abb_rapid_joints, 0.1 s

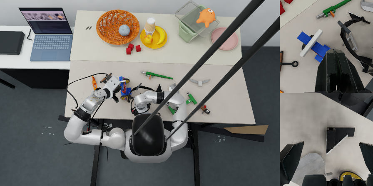R joints -85 -21 71 -2 -10 -28 90, 186 31 47, 0 1 -100, -39 92 1, 81. L joints -126 105 -95 -27 -99 52 -18, 269 139 192, 52 -53 -67, -72 -69 0, 0. Camera -37 39 1046, 31 0 -95, 1 -100 1
T_ROB_R: MoveAbsJ [-84.9,-20.9,71.4,-2.1,-9.8,-28.4,90.0], vmax, fine, tool0;
T_ROB_R: g_MoveTo 80.5;
T_ROB_L: MoveAbsJ [-126.4,104.7,-95.3,-27.1,-98.8,52.4,-17.6], vmax, fine, tool0;
T_ROB_L: g_MoveTo 0.0;

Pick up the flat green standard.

T_ROB_R: MoveAbsJ [-85.6,-20.5,71.5,-1.3,-10.0,-29.1,90.0], vmax, fine, tool0;
T_ROB_R: g_MoveTo 81.8;
